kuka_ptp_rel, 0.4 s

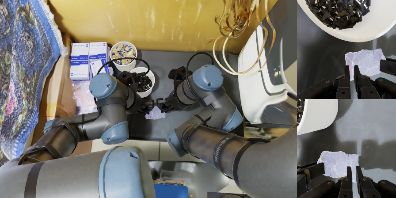R joints -51 -106 -139 -13 109 34, 363 8 37, -5 38 -93, 11 -92 -38, 8. L joints -76 -94 -147 -31 69 7, 353 79 36, 5 -36 -93, 10 -92 37, 8. Camera 74 31 1014, 32 4 -95, 6 -100 -2

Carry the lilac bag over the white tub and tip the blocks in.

R: PTP_REL {A1 0.00, A2 -0.70, A3 -0.14, A4 0.83, A5 0.00, A6 0.00}
R: GRIP(0.5)
L: PTP_REL {A1 -0.01, A2 -1.03, A3 -0.11, A4 1.13, A5 0.00, A6 -0.01}
L: GRIP(0.5)
